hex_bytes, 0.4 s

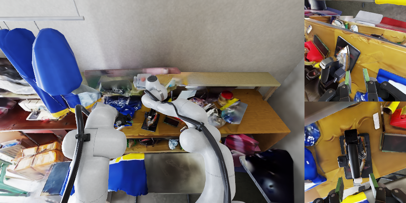R -16 869 787, -3 99 17, 96 7 -27, 56. L -194 934 665, 59 79 17, -76 61 -22, 29. Camera 1087, -1 72 70, 100 1 0

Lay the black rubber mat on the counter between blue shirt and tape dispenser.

done
